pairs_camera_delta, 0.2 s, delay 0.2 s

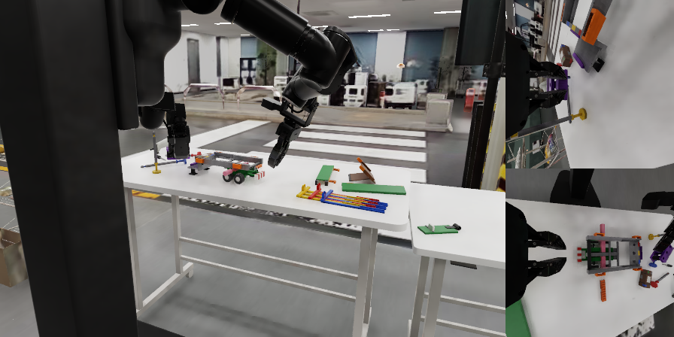R 76 -21 1284, -36 82 45, 50 -23 83, 20. L -300 -60 1468, -18 50 85, -97 7 -24, 26. Camera 412, 0 -96 -27

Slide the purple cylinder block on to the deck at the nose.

R: position x=+0 y=+0 z=+0 rotation rx=-0.1 ry=+0.1 rz=+0.0 grip=+1 | L: position x=+3 y=-17 z=-13 rotation rx=-3.7 ry=-1.1 rz=-3.7 grip=-26
